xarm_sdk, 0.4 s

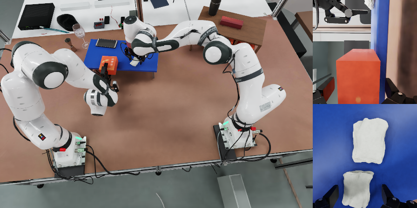R 502 70 146, 4 3 -100, -50 -86 -5, 78. L 464 259 158, 98 -18 1, 1 0 -100, 88. Camera -320 -10 1136, 43 -3 -90, -10 -99 -2
right.set_servo_cartesian([501.7, 70.4, 146.5, -177.2, -1.1, -30.1])
right.set_gripper_position(749)
left.set_servo_cartesian([463.5, 259.5, 157.9, -89.6, 0.1, -100.3])
left.set_gripper_position(841)

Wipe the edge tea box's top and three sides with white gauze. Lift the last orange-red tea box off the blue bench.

right.set_servo_cartesian([501.7, 70.4, 146.5, -177.1, -1.1, -30.2])
right.set_gripper_position(370)
left.set_servo_cartesian([463.3, 260.1, 158.1, -89.6, 0.0, -100.1])
left.set_gripper_position(464)
